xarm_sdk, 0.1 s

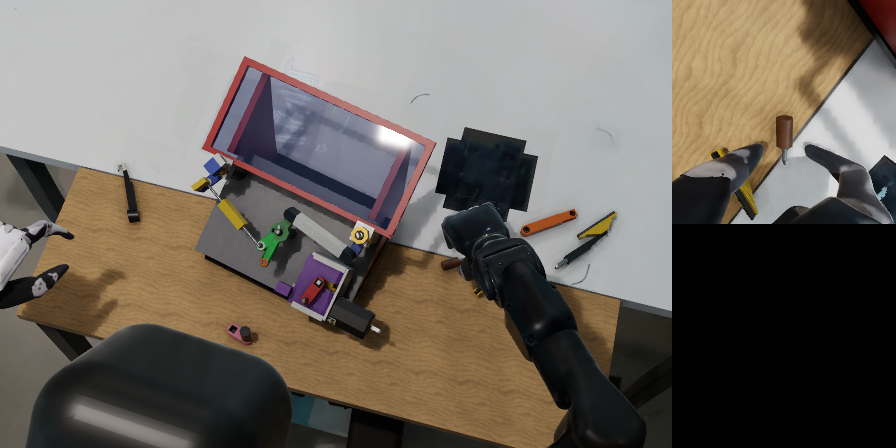R 543 -150 29, -1 2 -100, 79 61 0, 31, tips 2 88 169, 1 139 182, -12 97 120, -32 101 120, -51 103 119. L 312 323 217, 53 -51 -68, 82 8 57, 33, tips -13 107 156, -14 163 161, 5 116 106, 20 117 104, 41 119 105. Camera -16 -147 1315, 39 13 -91, 31 -95 0
right.set_servo_cartesian([543.0, -149.7, 29.1, -180.0, -1.2, 127.7])
right.set_gripper_position(292)
right.move_thumb(1.8, 87.8, 168.7)
right.move_index(1.1, 139.0, 181.6)
right.move_middle(-12.0, 96.7, 120.1)
right.move_ring(-32.1, 100.7, 119.6)
right.move_little(-50.7, 103.5, 118.7)
left.set_servo_cartesian([312.1, 322.8, 216.9, 139.8, 27.2, 74.2])
left.set_gripper_position(316)
left.move_thumb(-13.2, 107.4, 156.3)
left.move_index(-14.0, 162.9, 161.5)
left.move_middle(4.7, 115.9, 106.3)
left.move_ring(20.1, 116.5, 103.6)
left.move_little(41.1, 119.4, 104.5)

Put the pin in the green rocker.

right.set_servo_cartesian([543.2, -148.7, 25.5, -180.3, -0.9, 128.0])
right.set_gripper_position(260)
right.move_thumb(1.7, 88.0, 168.6)
right.move_index(1.1, 139.2, 181.7)
left.set_servo_cartesian([312.2, 322.8, 216.9, 139.8, 27.2, 74.2])
left.set_gripper_position(375)
left.move_thumb(-13.2, 107.5, 156.3)
